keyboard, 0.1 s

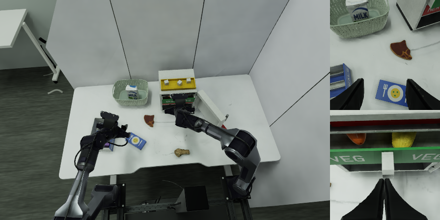R 53 882 501, -4 74 67, 100 1 5, 0. L -222 806 363, 22 74 64, 95 0 -32, 48. Camera 1038, -2 88 48, 100 2 0

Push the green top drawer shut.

R> w6
